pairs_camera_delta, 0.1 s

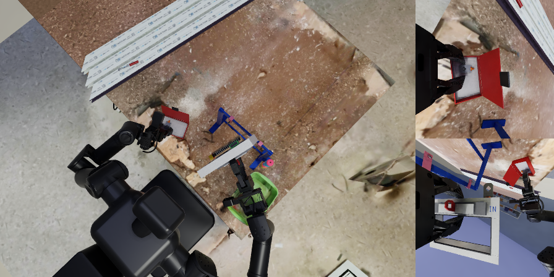R 104 64 1157, -40 -91 1, -28 11 -95, 54. L -229 -65 1497, 21 -28 94, 91 41 -8, 41. Camera 1492, 0 -18 -98

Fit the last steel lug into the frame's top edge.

R: position x=+0 y=+0 z=+0 rotation rx=-0.1 ry=+0.0 rz=+0.0 grip=-42 | L: position x=+1 y=-5 z=+7 rotation rx=-0.6 ry=-0.4 rz=+0.1 grip=+1
